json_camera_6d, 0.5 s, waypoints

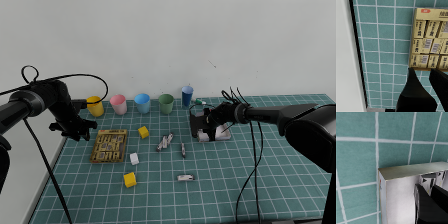R 170 77 709, -5 34 94, -9 -94 33, 14. L -315 93 558, -2 66 75, 100 -4 6, 28. Camera 603, 1 -66 -75
{"right": {"position": [0.170, 0.077, 0.709], "rotation": [-0.994, 0.071, -0.080, -0.094, -0.938, 0.334], "gripper": 0.014}, "left": {"position": [-0.315, 0.093, 0.558], "rotation": [-0.067, -0.749, 0.659, 0.998, -0.039, 0.056], "gripper": 0.028}}

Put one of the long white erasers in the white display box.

{"right": {"position": [0.170, 0.080, 0.708], "rotation": [-0.994, 0.078, -0.078, -0.101, -0.935, 0.339], "gripper": 0.009}, "left": {"position": [-0.315, 0.093, 0.558], "rotation": [-0.066, -0.749, 0.659, 0.998, -0.039, 0.056], "gripper": 0.027}}
